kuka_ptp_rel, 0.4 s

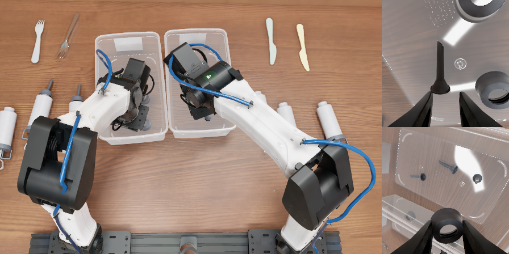R joints 40 108 91 -56 13 105, 356 -15 146, 36 1 -93, -87 -36 -34, 33. L joints -16 109 67 -47 -8 -2, 328 175 25, 7 12 -99, -25 -96 -14, 29. Camera 22 35 892, 32 -4 -95, -1 -100 4

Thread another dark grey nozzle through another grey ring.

R: PTP_REL {A1 0.85, A2 -12.99, A3 -14.91, A4 16.57, A5 5.16, A6 -9.79}
R: GRIP(26.0)
L: PTP_REL {A1 -0.14, A2 0.56, A3 0.99, A4 -0.63, A5 0.10, A6 -0.18}
L: GRIP(29.6)
